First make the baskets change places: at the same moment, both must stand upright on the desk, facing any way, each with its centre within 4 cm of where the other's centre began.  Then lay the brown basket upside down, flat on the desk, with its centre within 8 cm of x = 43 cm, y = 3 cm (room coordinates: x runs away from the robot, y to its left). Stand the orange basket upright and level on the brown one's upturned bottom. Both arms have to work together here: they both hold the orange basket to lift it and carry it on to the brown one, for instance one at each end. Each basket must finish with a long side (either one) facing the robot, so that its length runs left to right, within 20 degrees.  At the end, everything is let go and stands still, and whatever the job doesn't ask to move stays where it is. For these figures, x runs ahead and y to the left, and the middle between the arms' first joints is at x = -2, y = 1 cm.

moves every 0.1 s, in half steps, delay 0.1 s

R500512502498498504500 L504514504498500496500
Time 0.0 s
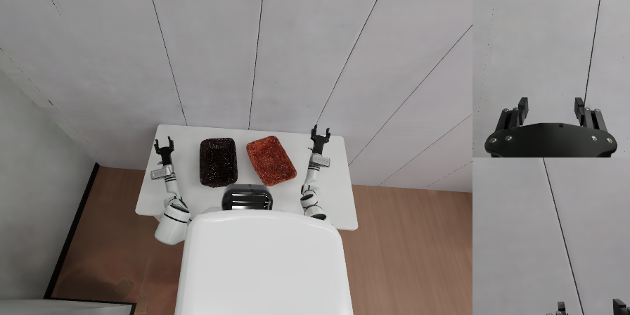C561 R617766438523466591597515481059e584755329 L410780427476471592597485520059e443760325

R498522504496496508500 L507528510494502494500
R500532502495494512500 L515542515489504489500
R500538500495494516500 L519550517487504485500
R494546494493494524500 L529560518485504479500
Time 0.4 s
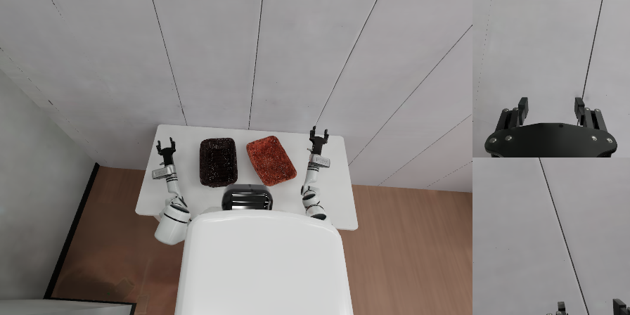C561 R616772438522472593596524484059e587754329 L412788429476479595596479520059e442759327

R487548489494494530500 L535566518483506475500
R483542477494498538500 L547558512478508467500
R482530469496502544500e578462506 L548548505476508461500e430420584
R486520465501508552500 L552520499475508451500e428404582
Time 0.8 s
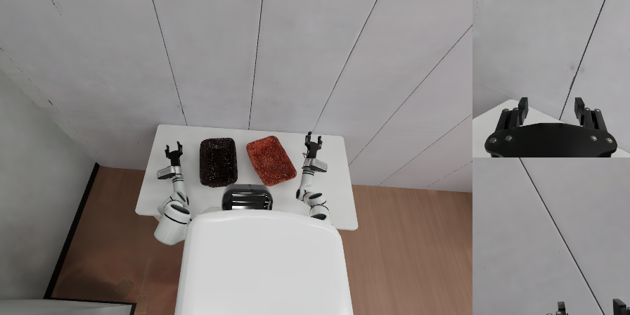C561 R611781435525481595588545486059e592752329 L419801430477496597591464520059e439754332

R482528463499514554500 L556506493477508449500
R472532461497518556500 L553490481479508447500
R470530460499520558500 L555480471477506445500
R466526456497522556500 L554464459477506445500
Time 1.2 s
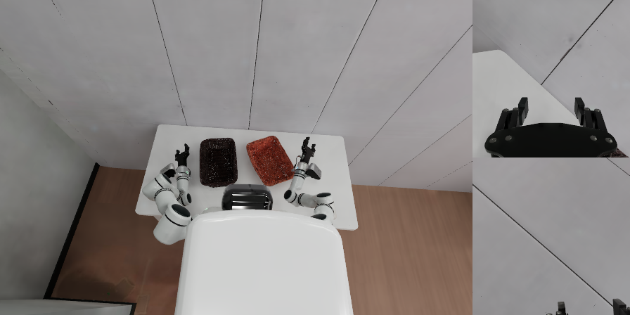C561 R606787427542497591557579477059e597750329 L433803425488524596569432526059e425734344

R461526450491524557500 L555454451479506445500
R457522444487524557500 L553460445477504445500
R455522440483522555500 L555466445475502445500
R448526435475514551500 L555476443473502447500
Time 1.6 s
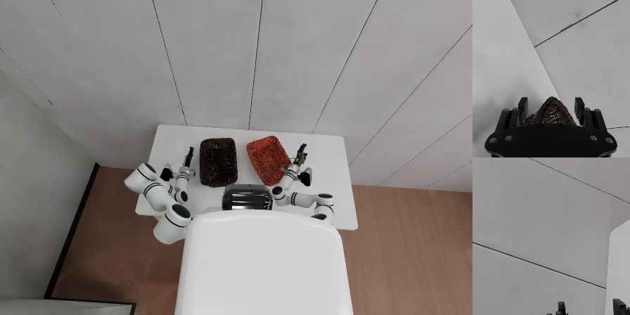C561 R597792416553524582516591463059e598750328 L446797414505542590537415538059e415718345

R444528429469508550500 L555484445473502447500
R448528427462496540500 L553496439469500450500
R446530427456486532500 L553504433463500454500
R452530430455476524500 L556514427458500460500
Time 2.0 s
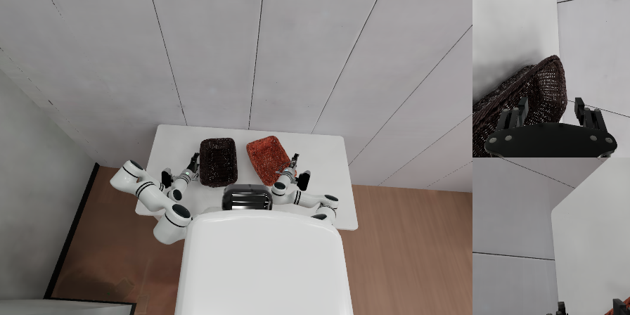C561 R584798401538560570491578438059e602749326 L458796401525557578504419558059e409706341

R453530436457466518500 L558518425456502466500
R461528440459458512500 L558524425455504474500
R463526444460454508500 L554528425455506482500
R471522451466458504500 L547526437461506490500
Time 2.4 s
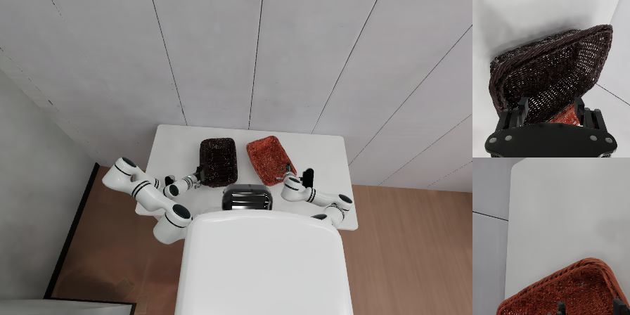C561 R574803390515580558504558419059e611743325 L469801386537572559491440579059e408698340

R476520457472462503500 L539526448466506496500
R480514469480468501500 L528520464474506499500
R485512475484474501500 L523514475482506501500
R487508485488480501500 L513508485490504501500
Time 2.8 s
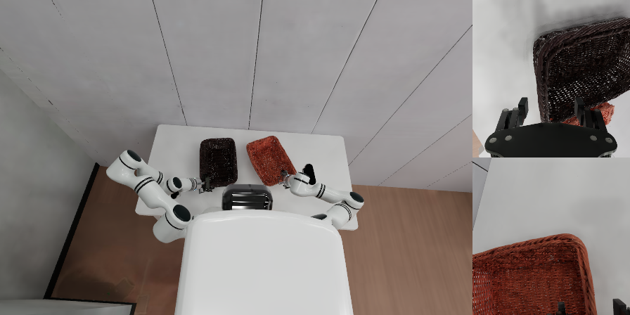C561 R568808381498591542529541413059e617735325 L476806376541582539493461592059e413693344

R493506490492486500500 L510504493
R498502496496494500500 L502504498
hold
hold
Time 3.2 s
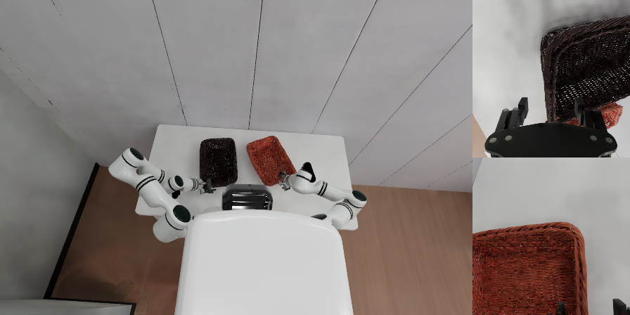C561 R567808379496592538534537414059e618733325 L477807375542583537494462592059e414693346

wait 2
R504510506 L506510504
R507522510 L515518509
R505540512 L523532515
R503552516 L529542520498502500500
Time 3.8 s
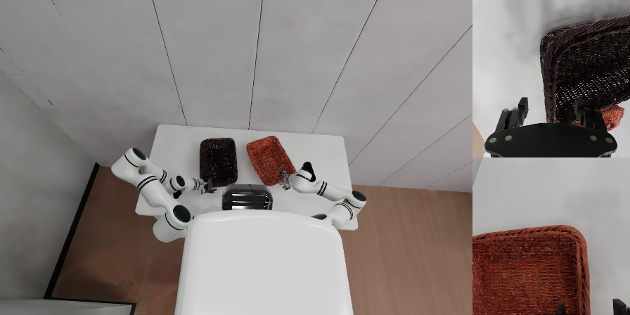C561 R568812382496592538534537414059e618735325 L479811377541583537494462592059e416696348

R499550516 L531542518
R495542514 L529538514
R495530510 L521530509
R494522506 L514522505
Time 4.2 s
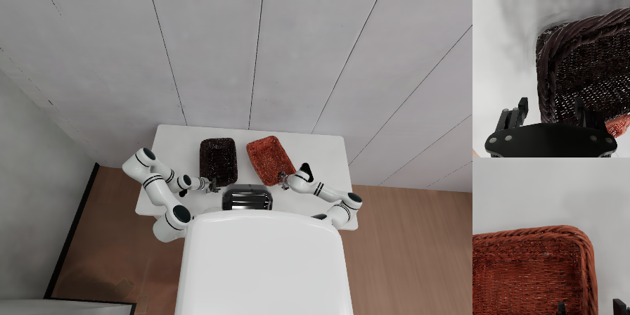C561 R569821385496592538533537413059e616738324 L484818380542583536495462592059e421703352

R496512502 L508510502
R496504498 L504502500
hold
hold
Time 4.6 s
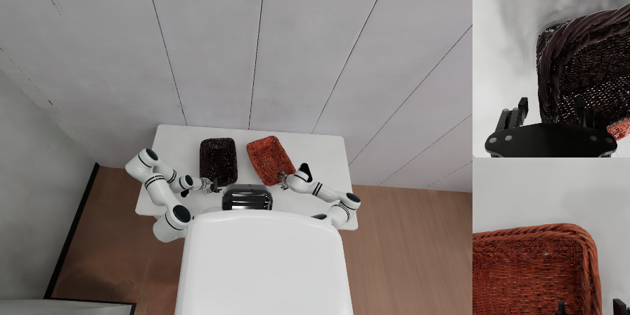C561 R568822385496592538533537413059e615739324 L484820381542583536495463593059e422705353

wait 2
R500502498500500500460 L500500500500500500460
R500502498500502500460 L500500500500500500460
R500500500500502500460 L500500500500500500460
R500500500500500500472 L500500500500500500472
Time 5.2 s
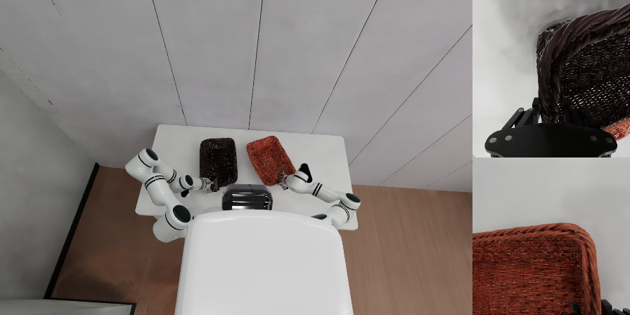C561 R568822385496592538533537413021e615739324 L484820381542583536495463593022e422705353

R500500500500500500485 L500500500500500500485
R500500500500500500488 L500500500502500500486
R500500500500500500488 L500500500502500500486
R500500500500500500488
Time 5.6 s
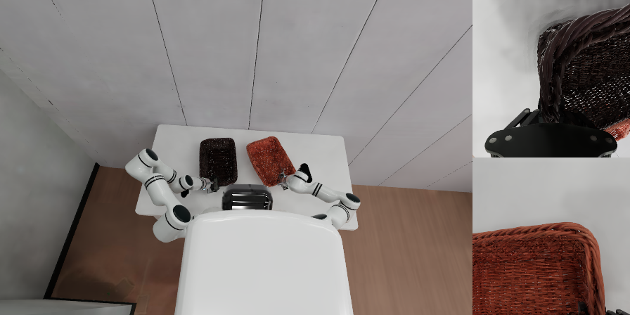C561 R568822385496592538533537413012e615739324 L484820381542583536494463593015e422704353

L502484502
L502472502
R500496500 L499444510502498500490
R500490500 L495424514
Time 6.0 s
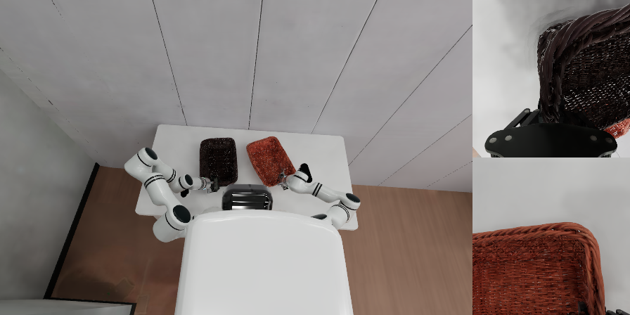C561 R568822385496592538533537413012e615738325 L485815379542584535494464593015e422698352

R490470505502496500490 L489402527504490500490
R483454511502492500490 L482390537504482500490
R453452527504480502490 L475388555504472502490
R434462534504470500490 L470390568504464502490
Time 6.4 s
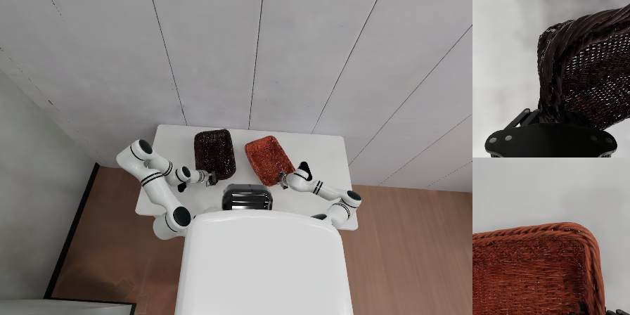C561 R565816385494593537539536415012e614736329 L481796384537584539482465592015e425680348

R404476543504458502490 L470408574506460500490
R386486548502450502490 L472426574506458500490
R376488549502448504490 L473450564504464502490
R378488547502450504490 L481460557506472502490
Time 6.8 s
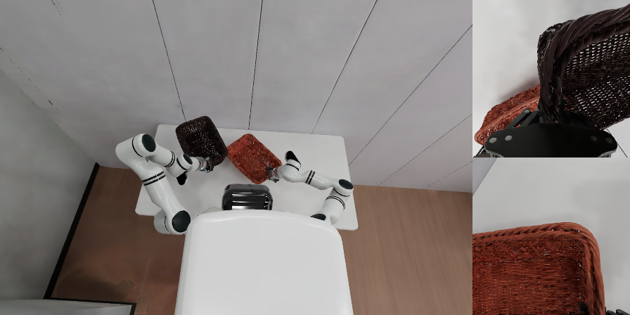C561 R548815392484593533562536430012e607732337 L474783396524584548458464583015e432666344

R386488542502454504490 L490476539504482500490
R392488538502458504490 L491486524502490500490
R402490533502462504490 L495492514
R407492529500466504490 L497494510
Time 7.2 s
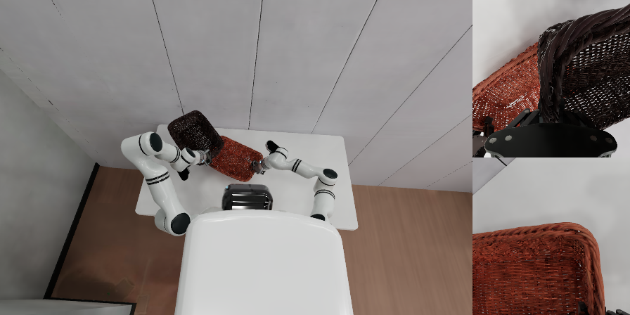C561 R529814400474593527582536455012e593729347 L472779402519584552448464578015e437662343

R421504524500472504490 L498496506
R429512520500478504490 L496496506
R450522511500486504490 L496496506
R462526506500492504490 L496496506
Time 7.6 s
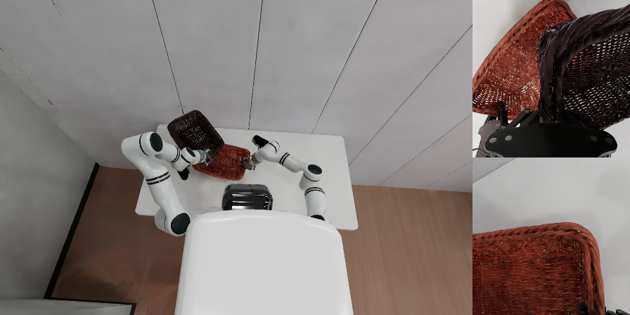C561 R515817404469593521589536473012e579730350 L472779402519584552448464577015e438662343

R478524503 L498496506
R482518503 L498498504
R486506503
R490500501
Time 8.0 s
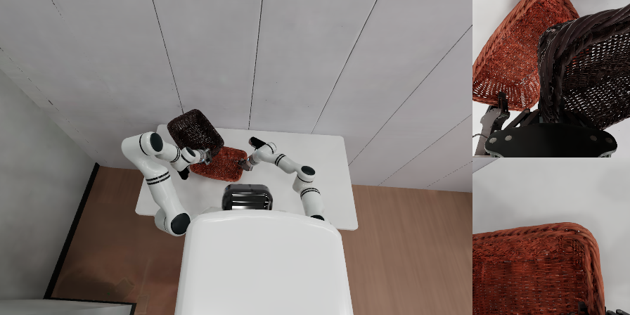C561 R513822405468593520589537474012e574731350 L472779403518583552448463577015e438662343

R494496500
R494496500
R494498502
R496498502
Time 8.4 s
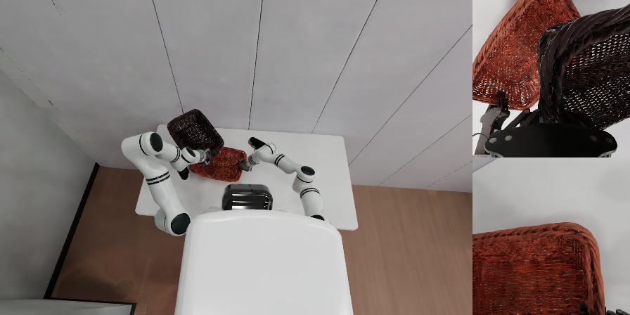C561 R513822405468593520589537474012e574732350 L472779402518583552448463577015e438662343

R496496502
R496496502
hold
hold
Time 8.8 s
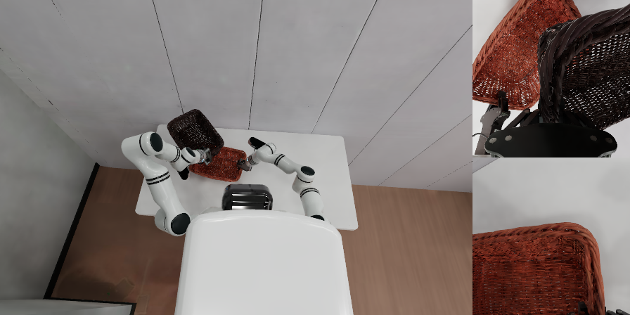C561 R512822405467592520589537474012e574732350 L472779402518583552448463577015e438662343

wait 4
R500500500500500500540
R500500500500500500540 L502500500
R508488496500498500538 L506500500
R513478489500498498519 L508500498
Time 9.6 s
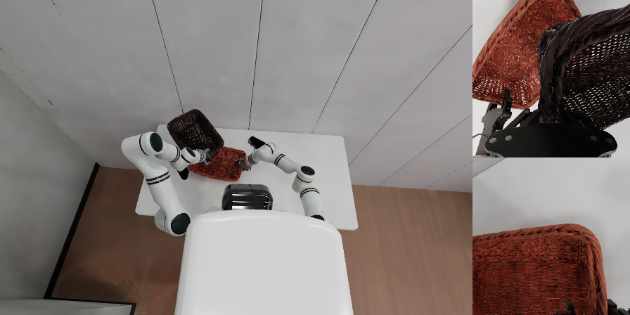C561 R511820405466592520589538475052e576731350 L472779403518583553448463577015e438662344

R529458488500502498507 L528502493500508500490
R537442484 L543504488500516500490
R562444491500500502500 L573506478498526500490
R580454494500500506500 L589508473498530500490
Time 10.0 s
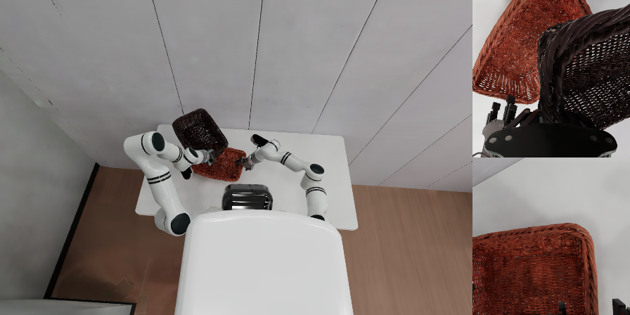C561 R516808402464591521588540476058e586728349 L480779401523583551456462581015e441663345

R610482496499502510500 L615506470500538500490
R624500499501500514500 L624508467500542500490
R642510496503508514500 L632510465500544500490
R646506490507512514500 L632510463500546502490
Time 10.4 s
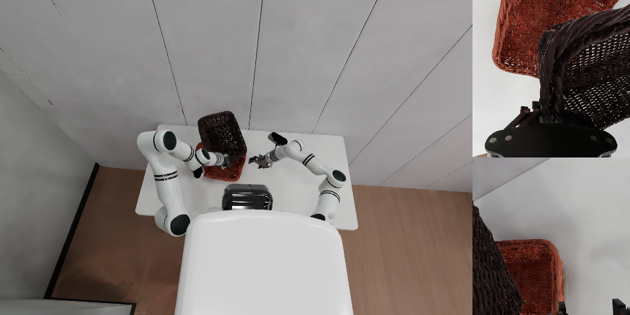C561 R538804403455586523584550479058e605729339 L504780395536583543480462590015e451665348

R649504484512516507500 L634512463500546502490
R649502482516520505500 L634516463498546500490
R639498479518518503500 L622538463498542500490
R633500475516520501500 L610558466500536500490
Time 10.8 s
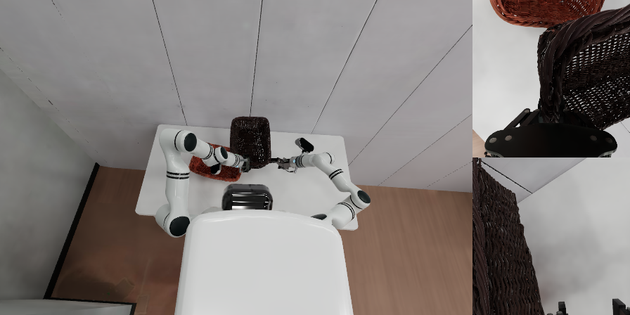C561 R565802401453579539579558478058e622731320 L531783389548583530509461592015e465671352

R611500474514518499500 L582582470498528502490
R595502477512516499500 L561594473496522502490
R565502480510512499500 L539594480496514502490
R547504483506510500500 L527590481496510500490
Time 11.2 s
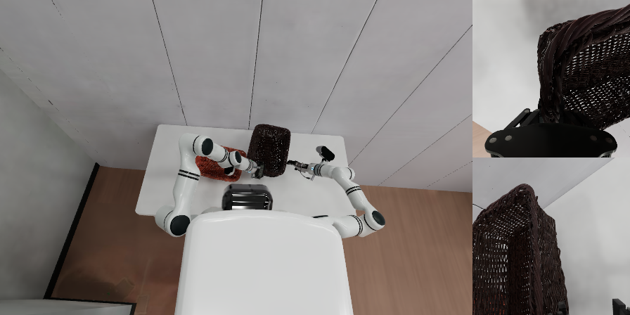C561 R584800399458574553576560477058e628731305 L545799386552583522524461589015e474685357

R525504489 L515580485498506500490
R514506491 L509572487
R506506494 L508558492
R504506494 L506550492498502500490
